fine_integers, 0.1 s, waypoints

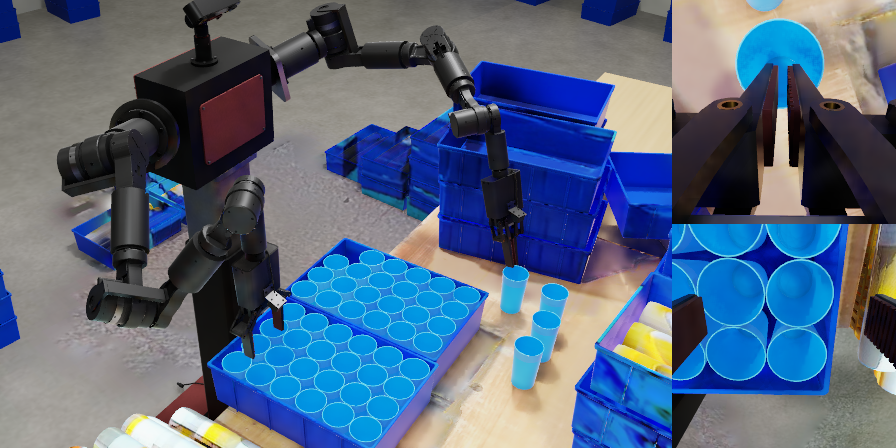R 446 -430 195, 3 1 -100, 2 -100 -1, 86. L 722 179 141, 31 -11 -95, -33 -94 0, 5. Camera 1207 -1295 1268, -46 68 -56, 83 56 0
44566,-42985,19524,-31311,-284,-437,8560,72156,17934,14087,30002,-5081,4999,546

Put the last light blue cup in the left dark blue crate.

44558,-43000,19478,-31312,-276,-430,8560,73774,17503,10447,30004,-5039,5040,716
